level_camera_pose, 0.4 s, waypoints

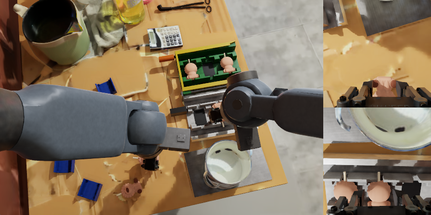R 113 835 285, -5 97 25, -98 0 -19, 44. L -76 827 162, -1 100 0, -9 0 -100, 36. Camera 868, -7 93 35, 100 7 0
R528709321495597525402500481044 L481707290499600500491500400036

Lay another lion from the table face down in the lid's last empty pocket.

R528697324482596524403486482044 L484697295508598516482517403000
